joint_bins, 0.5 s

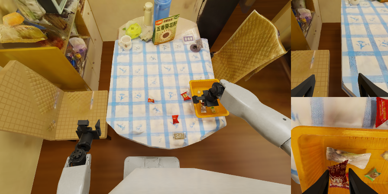R joints -20 -45 50 81 33 -18 65, 488 -316 110, 0 0 -100, 99 11 0, 27. L joints -40 7 11 -108 10 7 8, 348 344 188, 89 0 -47, 0 -100 0, 61. Torso joints -89. Base. Head 0 66. Camera 161 59 959, 40 0 -92, 0 -100 0

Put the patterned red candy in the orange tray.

130 117 123 110 122 153 117 62 128 128 128 128 128 128 128 173 128 128 128 128 128 128
